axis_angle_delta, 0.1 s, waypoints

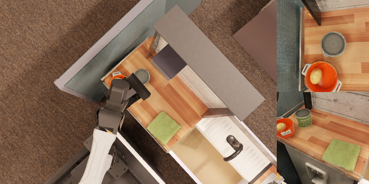R 207 137 178, 47 18 -86, -3 -98 -22, 39. Camera 217 50 1449, 4 4 -100, 74 -68 0

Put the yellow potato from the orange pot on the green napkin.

position: -1.8 1.4 -2.5; rotation: -0.10 0.90 -0.42 6.6; gripper: 4.0
